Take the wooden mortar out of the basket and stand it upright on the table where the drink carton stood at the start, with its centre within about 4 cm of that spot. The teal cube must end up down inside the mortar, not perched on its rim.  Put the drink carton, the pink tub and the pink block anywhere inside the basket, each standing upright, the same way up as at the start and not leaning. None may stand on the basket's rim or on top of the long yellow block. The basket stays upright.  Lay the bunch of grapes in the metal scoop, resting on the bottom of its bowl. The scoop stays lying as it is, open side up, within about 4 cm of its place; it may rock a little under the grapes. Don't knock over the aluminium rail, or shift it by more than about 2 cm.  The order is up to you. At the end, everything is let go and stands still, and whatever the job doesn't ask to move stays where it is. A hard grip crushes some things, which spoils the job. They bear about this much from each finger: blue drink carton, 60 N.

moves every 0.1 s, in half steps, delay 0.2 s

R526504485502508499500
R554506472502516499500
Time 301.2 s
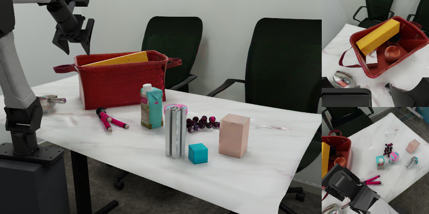C519 R427553551517567572597502476074

R550510470502516499500
R552524463497516500500
R558538457493516500500
R571544452493520500500
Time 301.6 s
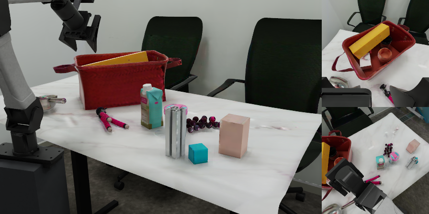C519 R435550548524563574594502467074

R548538464493512500500
R544536465494510502500
R550536460496512501500
R566538451496516501500
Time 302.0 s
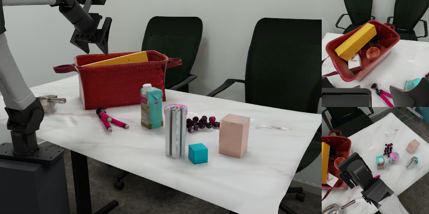C519 R446552543534563570590501456074

R542538463494510502500
R541538464494510502500
R548538461494512502500
R562542453494518502500
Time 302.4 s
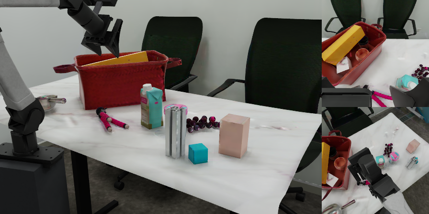C519 R456552537542561567584501446074

R544540465492510503500
R542546466492510506500
R551550464492512506500
R566556458492518506500
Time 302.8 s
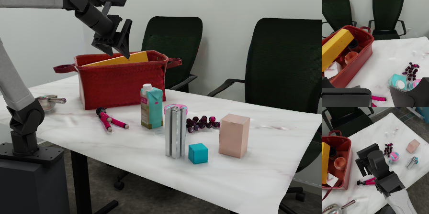C519 R466552531551558563578500437074

R544558469490512507500
R540560470490510510500
R540556470492512509500
R546556468492514509500
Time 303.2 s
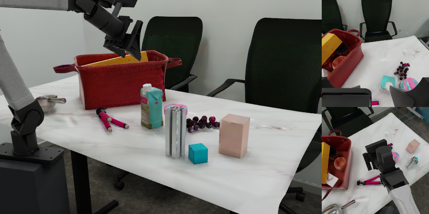C519 R477553526559556558570500429074

R538554471492512509500
R529552476492510509500
R523552480493510508500
R518554484493510508500
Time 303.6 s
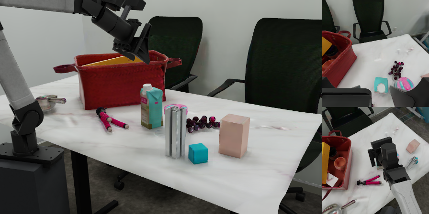C519 R484555522563556554565500424074

R512560483493510510500
R508566481491510512500
R508566481492512513500
R508564481494512512500
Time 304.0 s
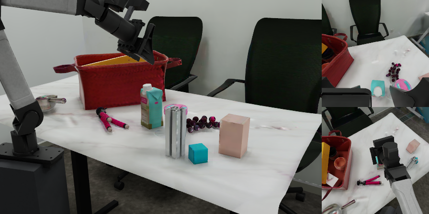C519 R487555521566554553563499422074

R508564481494512512500
R504562485492510513500
R499558486492508513500
R497554490492506513500
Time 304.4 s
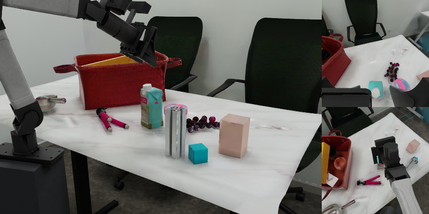C519 R489557520568553550559500420074

R497552490492504513500
R497552490491504512500
R496550491491504512500
R496550491493502510500
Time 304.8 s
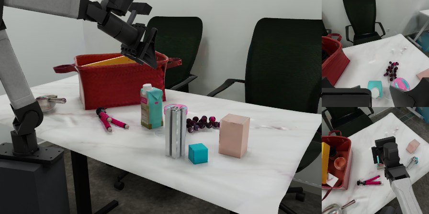C519 R490558520568554549558500419074

R496548491494502512500
R494550492494502512500
R494550492492502513500
R493550490492502513500
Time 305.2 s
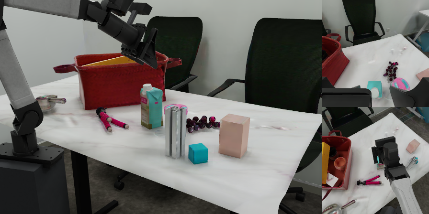C519 R490558520569554549558499419074

R494550492492502513500
R494550492494502512500
R494548492494502512500
R494550492492502513500
R494550492492502513500
R494550492494502512500
R494548492494502512500
R494550492492502513500
R494550492492502513500
R494548492494502512500
R494548492494502512500
R493550490492502513500
R494548492494502512500
R494548492494502512500
R493548490494502512500
R493548490494502512500
R493550490492502513500
R493548490492502513500
R494548492494502512500
R494548492494502512500
R493548490494502512500
R493548490492502513500
R493550490492502513500
R494548492494502512500
R494548492494502512500
R494548492494502512500
R493548490492502513500
R493548490492502513500
R494544492493502510500
R494540492494502509500
R494538492494502509500
R494536492494502509500
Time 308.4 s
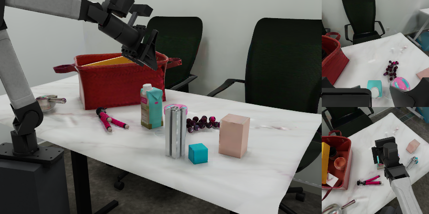C519 R490559519568555548558500418074

R495534494494502509500
R495534494496502508500
R495550496496502508500
R494566499494500509500
R492562496494500509500
R492562496494500509500
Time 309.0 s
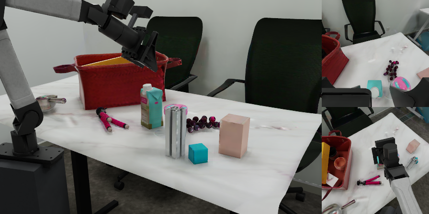C519 R490561520568555548558500418074

R493558498494500509500
R493560498494500509500
R492558496494500509500
R492554496494500509500
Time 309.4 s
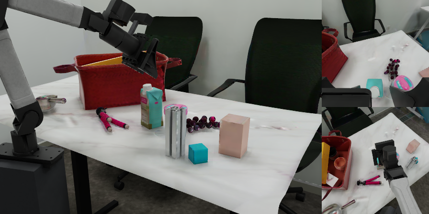C519 R490566520568555548558500418074

R495550496496500508500
R496550498496500508500
R493552498494500509500
R493552498494500509500
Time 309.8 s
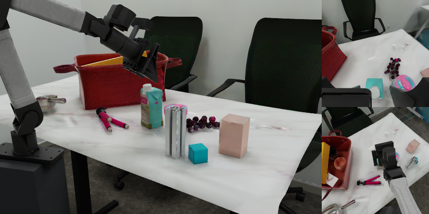C519 R490569520568555548558500418074

R492544496494500509500
R492538496496500508500
R492534496496500508500
R491534494496500508500
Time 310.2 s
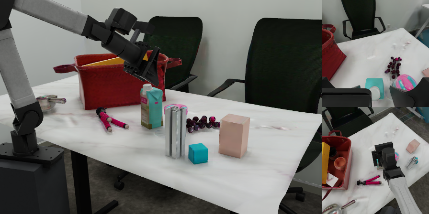C519 R491571520568556548558500418074

R491534494495500506500
R491534494495500506500
R491532494496500508500
R492530496496500508500
R492530496496500508500
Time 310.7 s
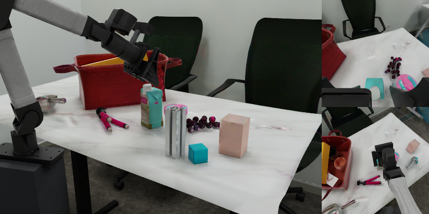C519 R491572520568556548558500418074

R492530496495500506500
R492530496495500506500
R492530496495500506500
R491530494496500508500
R491530494496500508500
R492528496495500506500
R495524496496500505500
R495524496495500506500
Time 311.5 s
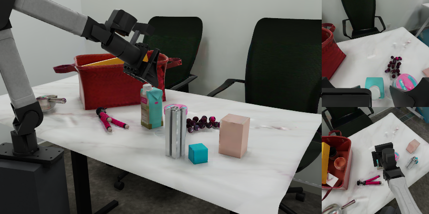C519 R490572520567556548558500418074

R495524496496500505500
R493524498496500505500
R492522496496500505500
R494522495496500505500
R495520496496500505500
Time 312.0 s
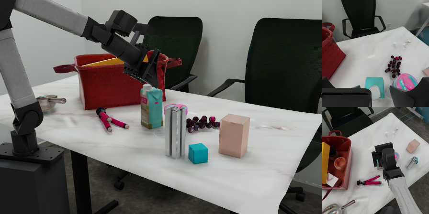C519 R490573520567557547558500418074

R495520496496500505500
R495520496496500505500
R495520496496500505500
R495520496496500505500
R493520498496500505500
R493518498
R495514496
R496512495
R498512497
R496512498498500504460
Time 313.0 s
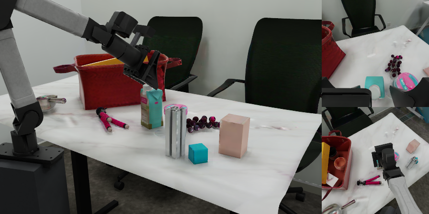C519 R490574520567558547558500418074

R496510498498500504460
R496508498498500501460
R496508498498500501463
R496508498498500501474
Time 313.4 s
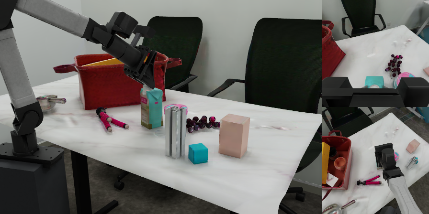C519 R490574520566558547558500418026

R496508495498500501475
R496508495498502501475
R496508495500502503475
R504482502502500496490
R512456506506500491490
R509424508506502491490
R507390512507502490490
R510350523509504486490
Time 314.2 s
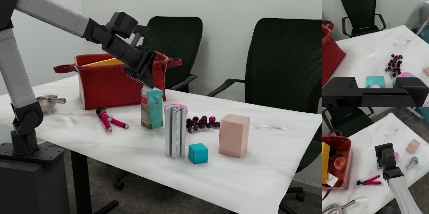C519 R490574520566559547558500418025

R510322533514504482490
R508356531514502482490
R505362536514504482490
R494370539510506490490
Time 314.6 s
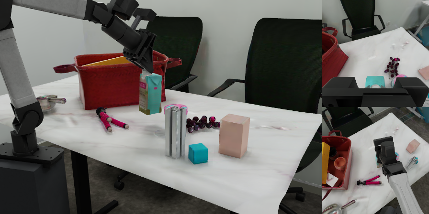C519 R491556523567557547557500418025

R496352558512506489490
R502346569515508486490
R500360573514508489490
R498372574514510489490
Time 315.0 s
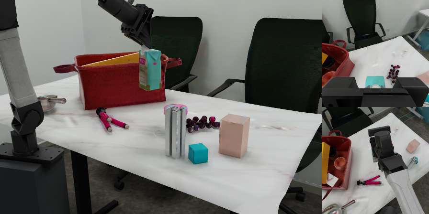C519 R489541529568556547556501417025

R497384582517510490490
R493392588517510490490
R489410586520510490490
R488426581520510490490
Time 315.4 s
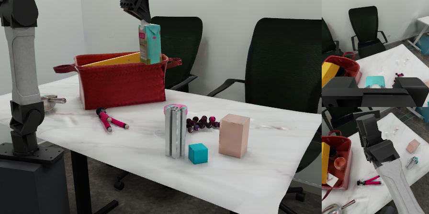C519 R488524542570552548555502417025

R487442570518510491490
R486456571518510491490
R484464575520510493490
R482468576520508493490
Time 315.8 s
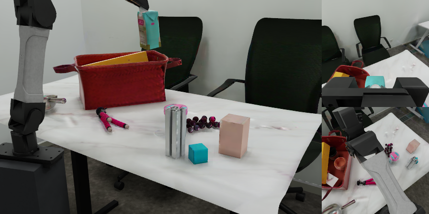C519 R486516557573546550554506416025

R484480579521508494490
R488490577519510496490
R488496577519510496490
R493512570515510496490
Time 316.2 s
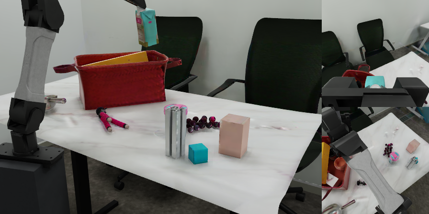C519 R483516570575542551552510415025

R497524562510510497490
R499536556504510499490
R500524537504510499490
R504532532500510500490
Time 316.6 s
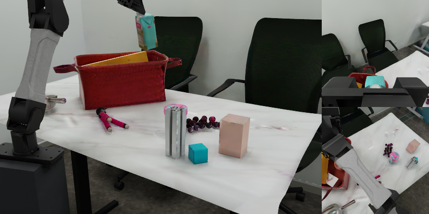C519 R482522582576540550550513414025

R509532528499510498490
R513542530499510498490
R508528527500508497490
R507536522497506500490
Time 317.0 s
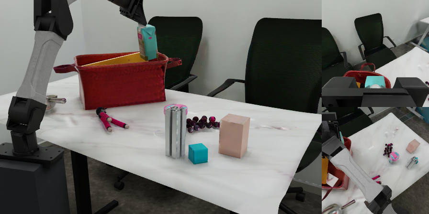C519 R484534587578544544545509411025

R506548521494506502490
R510564523492508503490
R507550520494506502490
R506552518495504504490
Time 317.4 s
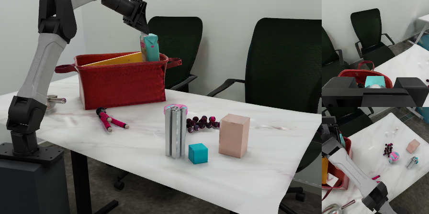C519 R486542589578547540543505410025

R506550515498504504490
R509562516496506505490
R508558514496504505490
R508568511495504506490
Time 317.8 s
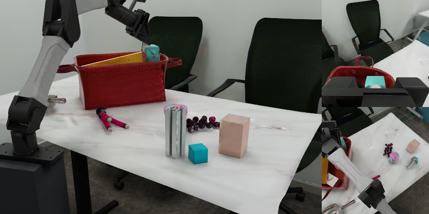C519 R487553592578551537541503409025

R508562507496504505490
R508554507498502507490
R505548506498502507490
R503544508
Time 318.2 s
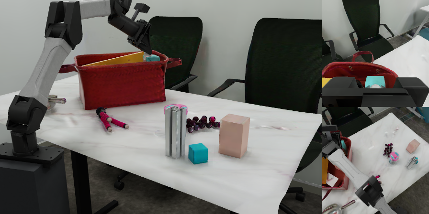C519 R487563593576555534540500408025

R505530506
R504526505
R504522505500500503490
R504524502
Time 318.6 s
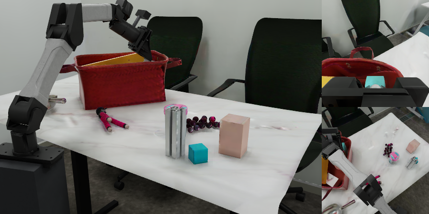C519 R487568594575557533540500408025

R504524502499500506490
R504528502
R505528504
R506524501
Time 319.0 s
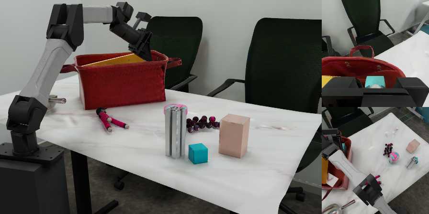C519 R487570594575558533540500408025

R504518502
R504512502
R504508502
R505506504
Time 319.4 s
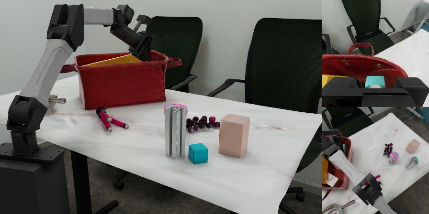C519 R487572594574559532540500408025

R505506504
R505506504
R505506504
R505506504
R505506504
R505506504
R505504504
R504500502
R502498503
hold
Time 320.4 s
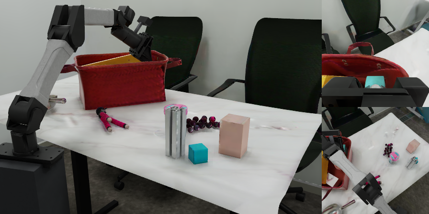C519 R488574594574559532540500408025

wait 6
R501498502500500500521
R501496502500500500522
R501496502500500500520
hold
R499496498
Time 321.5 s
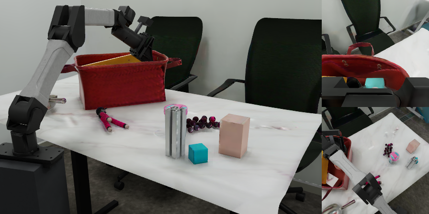C519 R488574594574559532540500408046

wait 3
R501470502506500498500
R503442508512500493500
R501416504512498493500
R499398498509494496500
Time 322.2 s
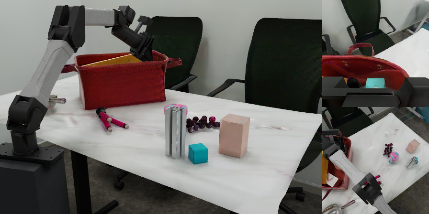C519 R488573595574558533540501408045

R471384494507482500500
R448388497506470501500
R419430496495462506500
R403438498493458508500
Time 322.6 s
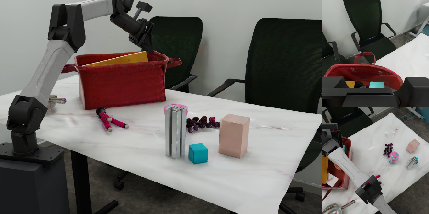C519 R487560595573557537542505409045

R404434502498462504500
R400452507498462504500
R402482503494462505500
R410510497489464506500
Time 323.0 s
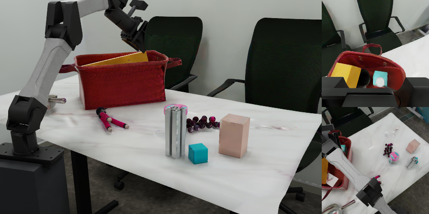C519 R477558595563564544555503417045

R428536497489468506500
R441542494491472504500
R451534492492476503500
R456518491496478501500
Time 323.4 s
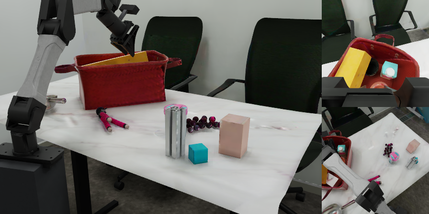C519 R467565596553569549566502425045

R462490493502482499500
R468482494503484498500
R474478495505486496500
R476482491502488496500
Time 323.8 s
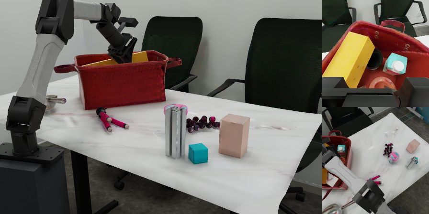C519 R463575595547573549571501430045

R476486491500488497500
R477484492500490497500
R478482494502490496500
R478484494502490496500
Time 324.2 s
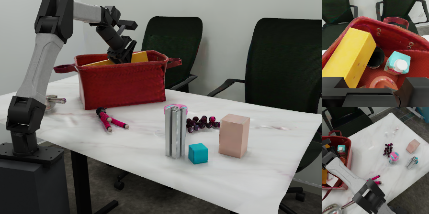C519 R462578595545574550573501431045

R477488492502490496500
R477480492502490496500
R477472492502490496500
R478464494504490495500
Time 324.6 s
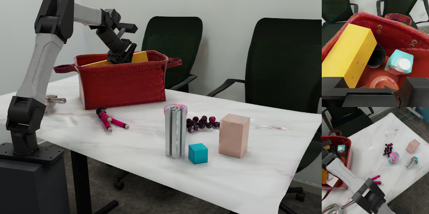C519 R462581595545574549573501432045

R479464496505492496500
R479464496505492496500
R479462496505492496500
R479462496505492496500
R481462494505492496500
R481462494504492495500
R481462494504492495500
R481462494504492495500
